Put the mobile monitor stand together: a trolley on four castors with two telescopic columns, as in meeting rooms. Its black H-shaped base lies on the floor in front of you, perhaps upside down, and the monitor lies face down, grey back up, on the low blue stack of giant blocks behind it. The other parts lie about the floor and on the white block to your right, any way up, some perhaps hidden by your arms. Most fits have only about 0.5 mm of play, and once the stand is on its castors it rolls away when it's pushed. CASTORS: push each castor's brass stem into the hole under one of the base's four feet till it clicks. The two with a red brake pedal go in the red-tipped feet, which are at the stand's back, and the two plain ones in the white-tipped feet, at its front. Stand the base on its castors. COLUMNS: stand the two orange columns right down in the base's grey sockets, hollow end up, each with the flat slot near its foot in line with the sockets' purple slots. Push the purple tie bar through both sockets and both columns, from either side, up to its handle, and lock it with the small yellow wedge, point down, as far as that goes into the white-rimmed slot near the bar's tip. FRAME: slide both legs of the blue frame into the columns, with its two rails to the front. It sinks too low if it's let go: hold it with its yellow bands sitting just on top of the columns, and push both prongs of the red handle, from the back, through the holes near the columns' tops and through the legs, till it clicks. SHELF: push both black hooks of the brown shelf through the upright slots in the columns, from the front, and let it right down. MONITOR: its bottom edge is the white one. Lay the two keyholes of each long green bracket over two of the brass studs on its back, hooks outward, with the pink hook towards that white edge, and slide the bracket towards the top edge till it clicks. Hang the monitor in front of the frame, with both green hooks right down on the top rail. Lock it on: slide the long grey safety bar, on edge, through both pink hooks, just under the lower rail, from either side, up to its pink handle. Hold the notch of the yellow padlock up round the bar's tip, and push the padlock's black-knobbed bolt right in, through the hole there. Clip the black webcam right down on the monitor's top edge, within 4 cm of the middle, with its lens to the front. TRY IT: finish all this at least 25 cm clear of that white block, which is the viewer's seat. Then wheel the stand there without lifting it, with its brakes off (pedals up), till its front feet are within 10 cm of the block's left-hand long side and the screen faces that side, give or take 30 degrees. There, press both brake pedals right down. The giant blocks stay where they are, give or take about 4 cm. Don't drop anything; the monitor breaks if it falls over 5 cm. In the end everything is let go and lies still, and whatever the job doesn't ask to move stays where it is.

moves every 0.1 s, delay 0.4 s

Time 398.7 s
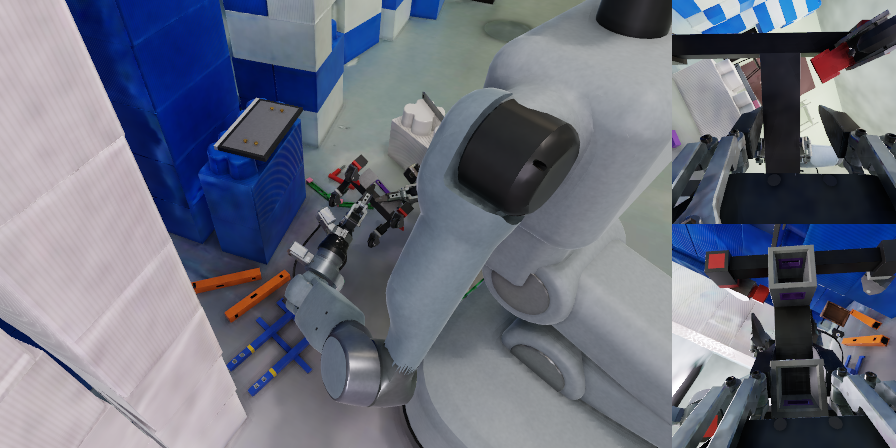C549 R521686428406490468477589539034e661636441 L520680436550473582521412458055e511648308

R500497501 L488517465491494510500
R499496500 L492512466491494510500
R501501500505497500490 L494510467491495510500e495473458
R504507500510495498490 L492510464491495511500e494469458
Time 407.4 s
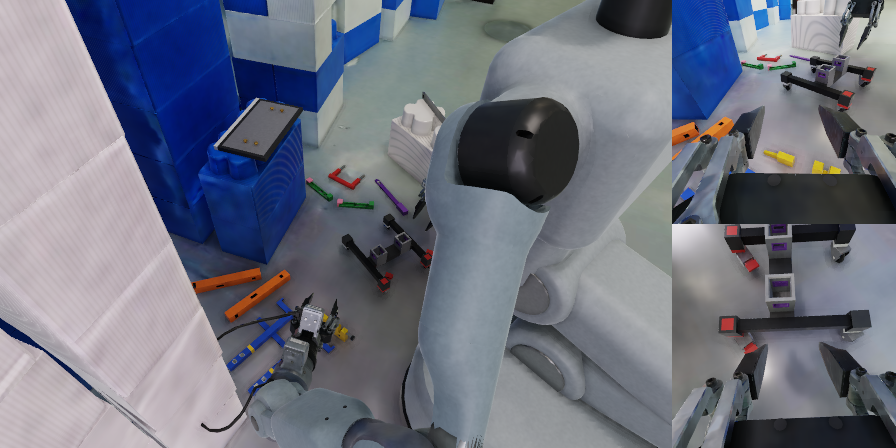C549 R559729447456585472447500585054e666611464 L492716383522531592595512473055e523630272

L494497518496498518500
L493498518494498517500
L493499519493497516500
L489499519492497515500
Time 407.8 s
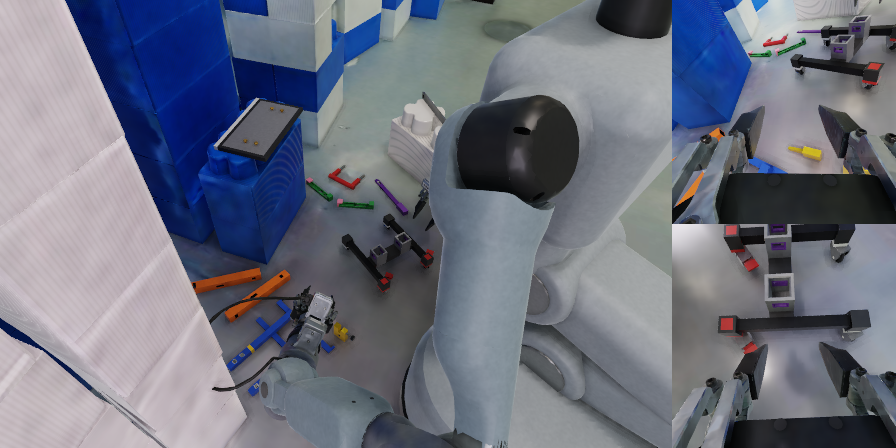C549 R559729447456585472447500585054e666612463 L489718389511543590589536472055e530630271

L487501518490498514500
L482503518488498511500
L480504518486498509500
L477507514484499506500
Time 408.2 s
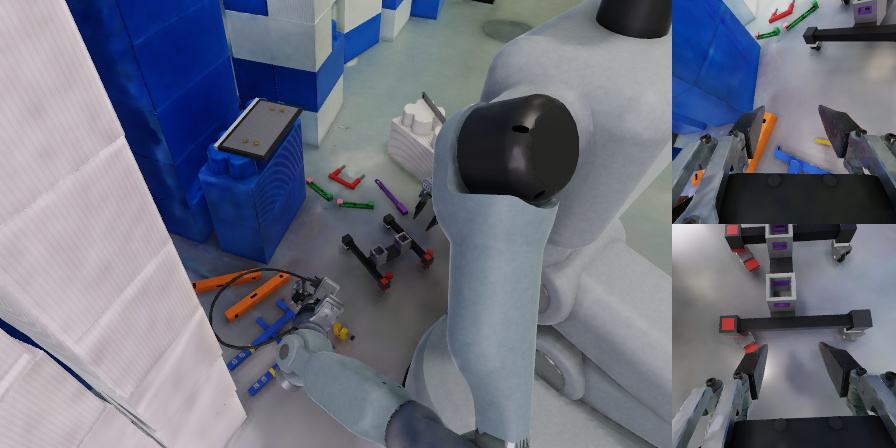C549 R559729447456585472447500585054e666612463 L484720394495555583579553469055e535632273

L476509513484500503500
L472510510483501501500
L473512508482501500500
L472512506482501499500
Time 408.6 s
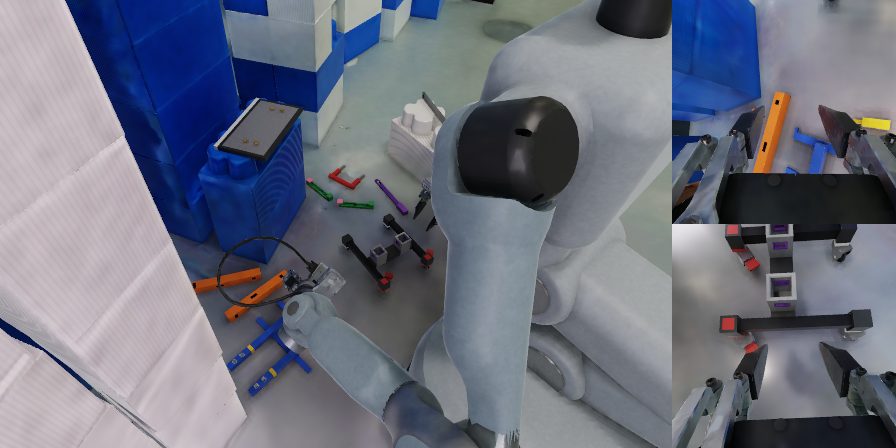C549 R559729447456585472447500585054e666612463 L475724399484571569573555459055e532637278

L474513505482502497500e453506536
L472513503482503496500e451503539
L472513502482504496500
L483508502489502498500
